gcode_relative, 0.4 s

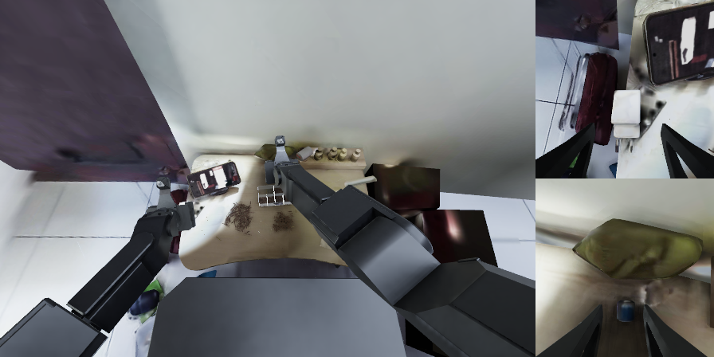R 644 -2 19, 62 20 -76, 20 -98 -9, 39. L 470 274 61, 57 7 -82, 13 -99 0, 63. Base. Camera 220 23 697, 49 0 -87, 1 -100 0

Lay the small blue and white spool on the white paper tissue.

T1 G91 G1 X0.2 Y2.9 Z0.9 A0.1 B0.0 C0.1 S7.6
T2 G91 G1 X0.0 Y0.0 Z0.0 A0.0 B0.0 C0.0 S64.1
